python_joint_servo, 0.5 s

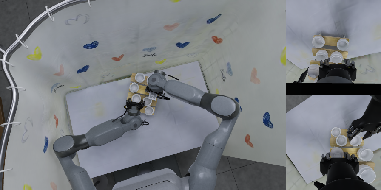R joints 43 51 -96 89 4 13 -63, 506 -191 174, 3 -1 -100, 48 88 0, 61. L joints -6 -70 66 -98 65 -20 64, 503 -75 145, 49 -19 -85, 36 93 0, 69. Camera 245 -47 1587, 19 -5 -98, -27 -96 0
right.servo_j([0.743, 0.887, -1.682, 1.559, 0.078, 0.219, -1.105])
right.gripper.move(0.061)
left.servo_j([-0.108, -1.218, 1.159, -1.703, 1.136, -0.357, 1.115])
left.gripper.move(0.069)

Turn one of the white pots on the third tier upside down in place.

right.servo_j([0.717, 0.899, -1.688, 1.534, 0.066, 0.228, -1.087])
right.gripper.move(0.055)
left.servo_j([-0.094, -1.232, 1.169, -1.663, 1.155, -0.356, 1.087])
left.gripper.move(0.067)
